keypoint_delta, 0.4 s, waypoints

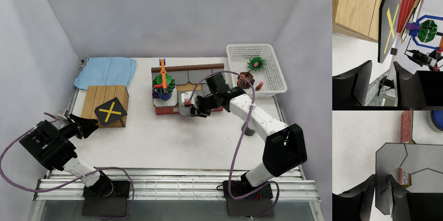R 89 803 459, -73 68 11, -5 -20 98, 22. L -363 843 429, 64 30 71, 20 -95 22, 37. Camera 958, -3 86 51, 100 4 0

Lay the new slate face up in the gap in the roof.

R540482507498495533511505509 L516509518500498502499506498
